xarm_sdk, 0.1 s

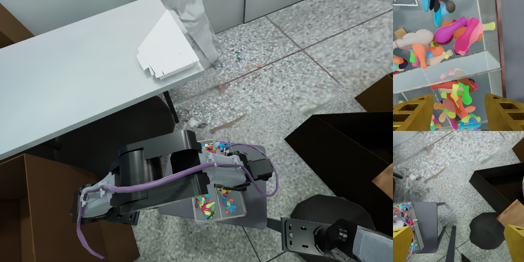R 278 -355 316, 49 -2 -87, 0 -100 2, 93. L 132 -62 -117, 0 1 -100, 2 -100 -1, 50. Camera 51 0 561, 37 11 -92, 13 -99 -7
right.set_servo_cartesian([277.5, -355.5, 316.5, 178.9, -29.1, 0.4])
right.set_gripper_position(850)
left.set_servo_cartesian([132.3, -62.4, -117.4, -179.4, -0.1, 1.2])
left.set_gripper_position(458)

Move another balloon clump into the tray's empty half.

right.set_servo_cartesian([277.5, -355.5, 316.6, 178.8, -29.1, 0.4])
left.set_servo_cartesian([132.4, -61.2, -114.4, -179.5, 0.0, 1.2])
